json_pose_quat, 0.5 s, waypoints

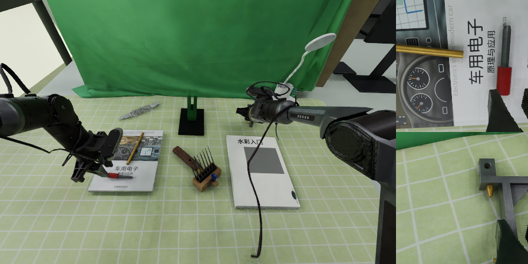R 549 -201 37, 68 -20 -71, -27 -96 1, 21. L 271 289 63, 0 -17 -99, -100 4 0, 26. Camera 13 38 515, 67 -2 -74, 1 -100 4
{"right": {"position": [0.549, -0.201, 0.037], "rotation": [0.057, 0.917, -0.122, 0.376], "gripper": 0.021}, "left": {"position": [0.271, 0.289, 0.063], "rotation": [0.060, 0.690, -0.719, 0.061], "gripper": 0.026}}

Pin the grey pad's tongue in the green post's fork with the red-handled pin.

{"right": {"position": [0.565, -0.205, 0.024], "rotation": [0.046, 0.916, -0.124, 0.378]}, "left": {"position": [0.270, 0.282, 0.036], "rotation": [0.063, 0.686, -0.723, 0.059], "gripper": 0.025}}
